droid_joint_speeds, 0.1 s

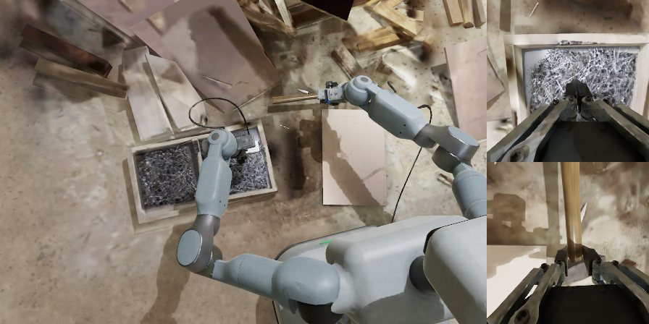R joints -19 70 -33 52 -17 -26 -42, 613 -140 72, 33 12 -94, 94 -15 31, 24. L joints 31 -42 21 -77 11 13 68, 436 246 132, -2 -29 -96, -100 4 1, 2. Camera 200 331 1525, 15 -4 -99, -26 -97 0

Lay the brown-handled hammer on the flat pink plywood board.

[-0.07, -0.27, -0.06, 0.35, -0.04, 0.06, -0.07, 1.00, 0.21, 0.04, -0.07, -0.37, -0.09, 0.27, -0.14, 1.00]
